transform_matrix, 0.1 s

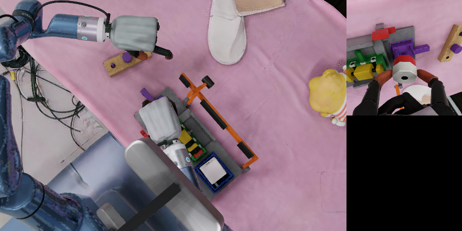R 326 161 113, 38 17 -91, 14 96 24, 44, tips 29 99 121, 23 135 140, 4 69 73, -14 77 68, -33 79 67. L 409 262 210, 19 -45 -88, 57 -67 47, 53, tips -17 86 128, -3 132 151, 7 71 81, 25 77 72, 45 80 77. Camera 223 -9 1374, 10 11 -99, 74 -67 0
right matrix: -0.912 0.143 0.384 0.326 0.223 0.959 0.173 0.161 -0.343 0.244 -0.907 0.113; gripper: 0.044; thumb: 0.029 0.099 0.121; index: 0.023 0.135 0.140; middle: 0.004 0.069 0.073; ring: -0.014 0.077 0.068; little: -0.033 0.079 0.067
left matrix: 0.798 0.574 0.185 0.409 0.589 -0.674 -0.446 0.262 -0.131 0.465 -0.875 0.210; gripper: 0.053; thumb: -0.017 0.086 0.128; index: -0.003 0.132 0.151; middle: 0.007 0.071 0.081; ring: 0.025 0.077 0.072; little: 0.045 0.080 0.077

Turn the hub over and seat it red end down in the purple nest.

right matrix: -0.905 0.120 0.407 0.329 0.183 0.976 0.118 0.167 -0.383 0.181 -0.906 0.110; gripper: 0.000; thumb: 0.029 0.098 0.121; index: 0.023 0.134 0.140; ring: -0.014 0.077 0.067
left matrix: 0.797 0.574 0.185 0.409 0.589 -0.674 -0.447 0.262 -0.132 0.465 -0.875 0.210; gripper: 0.061; thumb: -0.017 0.087 0.127
